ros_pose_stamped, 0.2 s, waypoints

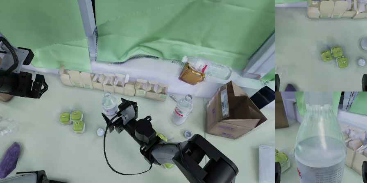R 323 106 131, 61 79 -7, 79 -61 0, 98. L 271 353 314, 47 0 -88, 0 -100 0, 98. Camera 11 -3 814, 51 3 -86, 15 -99 5
right_pose: {position: {x: 0.3235, y: 0.1063, z: 0.1305}, orientation: {x: -0.658, y: -0.323, z: -0.611, w: 0.299}}
right_gripper: {position: 0.0982}
left_pose: {position: {x: 0.2713, y: 0.3529, z: 0.3143}, orientation: {x: -0.970, y: 0.001, z: -0.244, w: 0.002}}
left_gripper: {position: 0.0982}

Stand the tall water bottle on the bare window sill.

right_pose: {position: {x: 0.3352, y: 0.1225, z: 0.1270}, orientation: {x: -0.662, y: -0.325, z: -0.607, w: 0.297}}
